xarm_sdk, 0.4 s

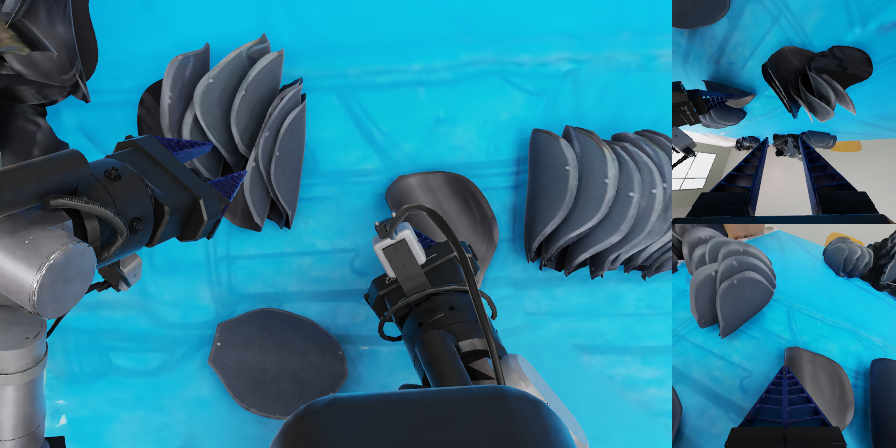R 340 -75 66, 78 21 -59, 39 -90 20, 2. L 396 112 192, 37 -50 -78, 70 71 -12, 46. Camera 146 13 1132, 19 -1 -98, -7 -100 0
right.set_servo_cartesian([340.5, -74.8, 65.6, 161.6, -51.8, 38.2])
right.set_gripper_position(14)
left.set_servo_cartesian([396.1, 112.0, 191.8, -171.3, 37.7, 140.7])
left.set_gripper_position(377)

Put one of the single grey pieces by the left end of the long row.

right.set_servo_cartesian([349.0, -80.0, 57.6, 159.5, -51.9, 38.3])
right.set_gripper_position(0)
left.set_servo_cartesian([394.6, 112.9, 190.5, -165.2, 35.4, 151.3])
left.set_gripper_position(372)
